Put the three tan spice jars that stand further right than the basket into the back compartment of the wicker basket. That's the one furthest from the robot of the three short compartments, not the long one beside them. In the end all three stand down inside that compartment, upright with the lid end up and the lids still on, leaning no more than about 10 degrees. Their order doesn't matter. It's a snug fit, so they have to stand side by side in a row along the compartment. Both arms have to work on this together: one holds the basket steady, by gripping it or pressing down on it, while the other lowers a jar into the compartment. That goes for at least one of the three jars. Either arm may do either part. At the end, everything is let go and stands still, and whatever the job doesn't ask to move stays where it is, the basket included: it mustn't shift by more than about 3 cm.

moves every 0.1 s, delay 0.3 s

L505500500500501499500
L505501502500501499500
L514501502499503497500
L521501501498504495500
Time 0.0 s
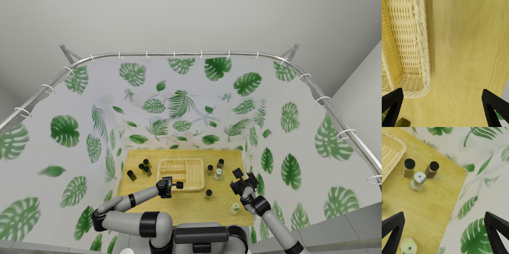C549 R562714346498564577586462534089e590676233 L452773349499600504502504400089e399687293

L529501500498506494500e508500514
L533500502498507493500e510500517
L523499506500505495500
L523498508501504495493
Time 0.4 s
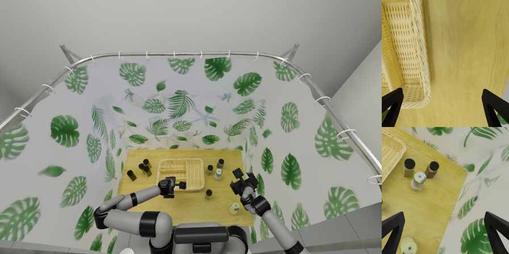C549 R562714346498564577586462534089e590676233 L461774348506600499496500400089e401688296

L529500506500505494493
L536500504499507492500
L538501501497507492500e512507518
L535502502497507492500e513506518
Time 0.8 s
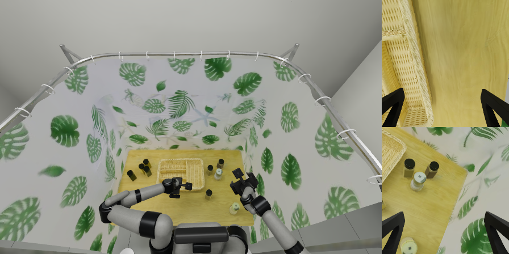C549 R562714346498564577586462534089e590676233 L473773349513599498487500401082e404690302

L535500505499507492500
L523500505500504495500
L523500505499504495494
L529501504498505493494
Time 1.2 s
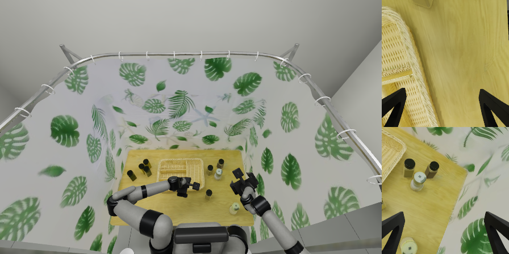C549 R562714346498564577586462534089e590676233 L488774348524597491475497403082e408694308

L536501503497506492500
L525501500498505495500
L524501501498505495500
L528501502498505494500
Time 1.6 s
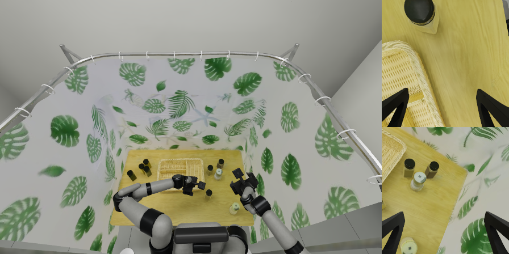C549 R562714346498564577586462534089e590676233 L500773349531594487467498406076e412699314

L529502504498504493500
L526501501498505494500
L519502503498503496495
L514502505499502497495
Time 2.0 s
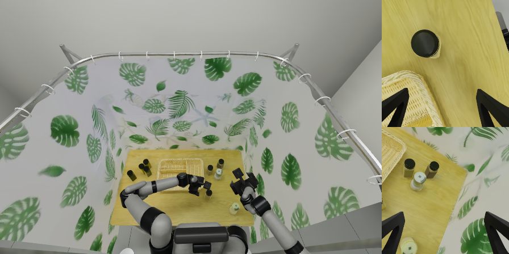C549 R562714346498564577586462534089e590676233 L511773348537591482460498409076e417704318

L512500505500502497500
L509501505500501497500
L507501505500501498500
L505502505
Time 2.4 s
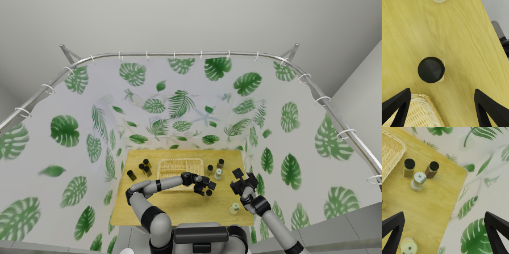C549 R562714346498564577586462534089e590676233 L518773348541589478455498411072e421707321

L505501505500500499500
L504501505500500498500
L503502505
L503502505500500499500
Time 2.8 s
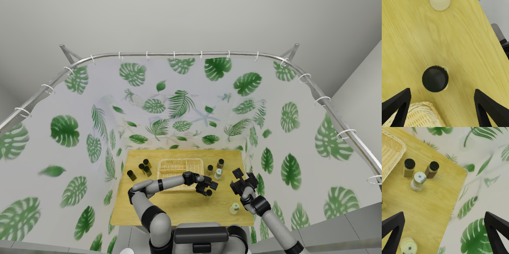C549 R562714346498564577586462534089e590676233 L522773348542588476453499412072e423709322

L502502505
L500501505
L498501506
L498501506
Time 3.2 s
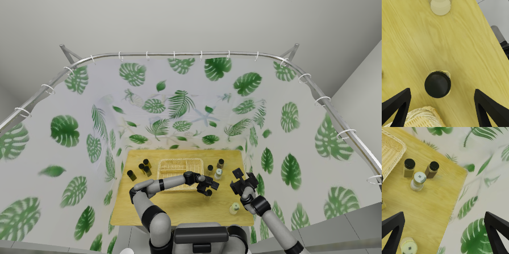C549 R562714346498564577586462534089e590676233 L524773348543587475451499413072e424710323

L498501506
L498501505
L498501505
L497502506
L497501506
L497501506
L497501506
L498501505
L498502505
L498502504
L497502504
L498502504
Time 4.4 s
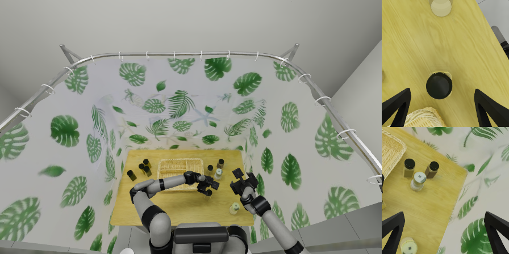C549 R562714346498564577586462534089e590676233 L524773348543587475451500413072e424710323

L498501504
L498501503
L498501503
L499501503
L499501503
L499501503
L498501503
L498501503
L498501503
L498501503
L499505503
L501509503
L501519503
L504525502
L505531500
L505534499
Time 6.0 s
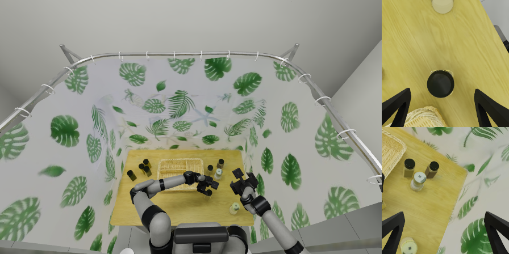C549 R562714346498564577586462534089e590676233 L524776350543587476452500412072e425712323

L504526498
L502519498
L502509500500500499460
L501505501500499499460
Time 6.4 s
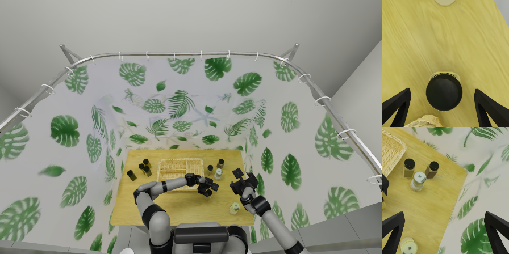C549 R562714346498564577586462534089e590676233 L525788350543587475452499412072e427717323

L500502501501499500460
L500502501501499500460
L500502501501500500460
L500502501500500500460
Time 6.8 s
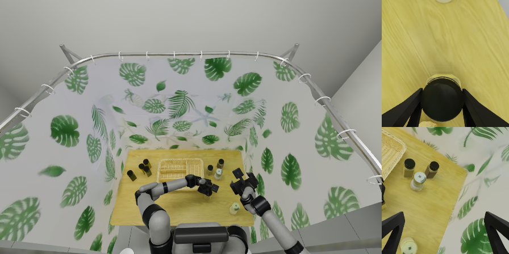C549 R562714346498564577586462534089e590676233 L526790350543587475452499412043e428719323

L500497501
L499493501
L499485501
L500477500
L500467502
L499461505
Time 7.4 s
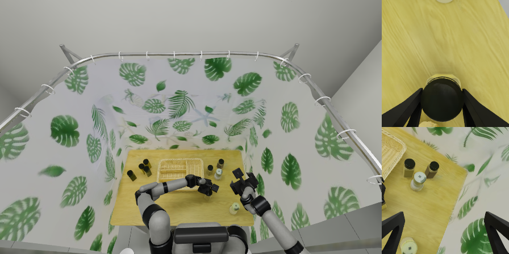C549 R562714346498564577586462534089e590676233 L526788349543587475452499412043e428718323

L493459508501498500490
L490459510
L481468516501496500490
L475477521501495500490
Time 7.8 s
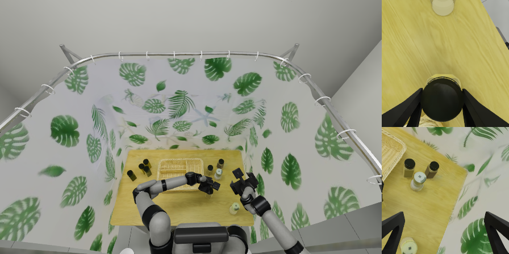C549 R562714346498564577586462534089e590676233 L526774349544586475451499413043e425712323

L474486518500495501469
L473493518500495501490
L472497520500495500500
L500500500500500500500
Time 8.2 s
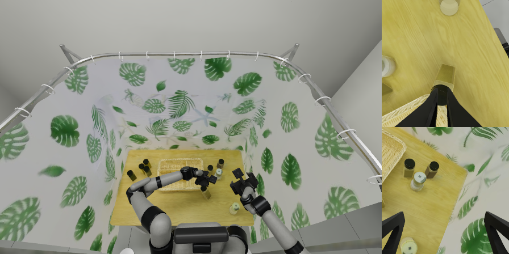C549 R562714346498564577586462534089e590676233 L517764356545587478457499410000e420705322

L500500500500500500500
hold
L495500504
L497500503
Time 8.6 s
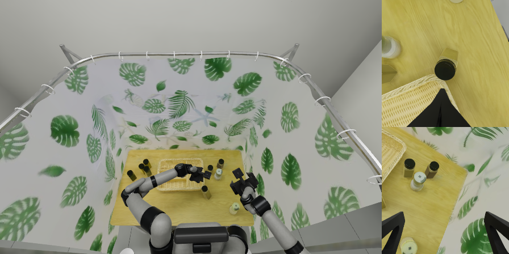C549 R562714346498564577586462534089e590676233 L514763358545587479458500409000e417703319

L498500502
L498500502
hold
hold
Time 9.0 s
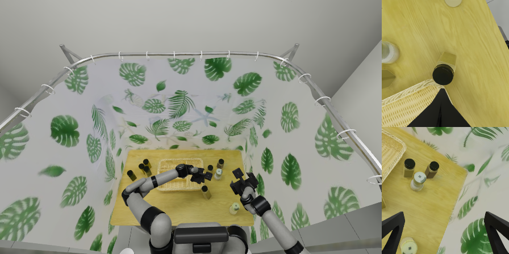C549 R562714346498564577586462534089e590676233 L513763359546587479458500409000e417703320

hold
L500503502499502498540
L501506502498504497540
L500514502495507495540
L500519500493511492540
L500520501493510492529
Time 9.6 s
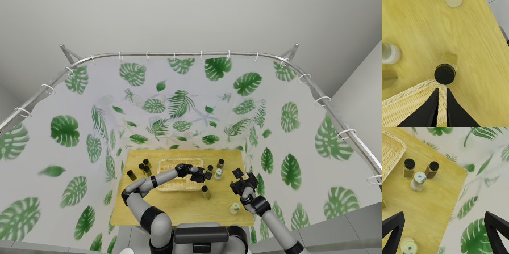C549 R562714346498564577586462534089e590676233 L513763360547585478456501410029e417705320

L501517500494509493514
L503513499496508494500
L502508499498505497500
L502507499498504498500
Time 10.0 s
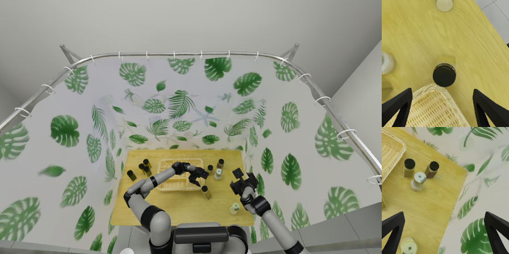C549 R562714346498564577586462534089e590676233 L512770361552578464444499417070e418711320

L502506500498504497500
L501507500497504497500
L501508498497504498500
L502507500498504498500
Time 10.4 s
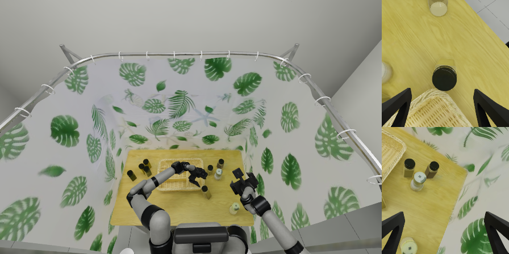C549 R562714346498564577586462534089e590676233 L512772362554574460439500420070e421715320

L502506500498504497500
L501505499498503498500
L501504498
L502501498
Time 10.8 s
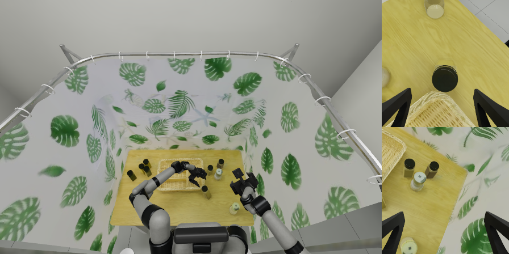C549 R562714346498564577586462534089e590676233 L513775362554571455435501424070e422718321

hold
hold
hold
hold
